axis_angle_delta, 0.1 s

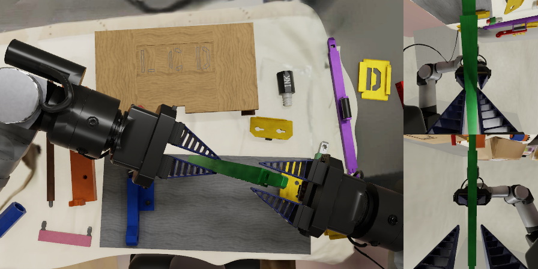R 292 -100 217, 32 95 3, -95 33 -2, 37. L 311 -28 202, -30 -90 -31, 95 -31 0, 19. Camera 304 1 749, 10 -3 -100, 0 -100 3

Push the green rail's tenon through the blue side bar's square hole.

right position: -0.1 0.6 -0.3; rotation: 0.79 0.34 0.51 1.8; gripper: 3.7
left rotation: -0.28 -0.67 0.69 0.1; gripper: 0.0
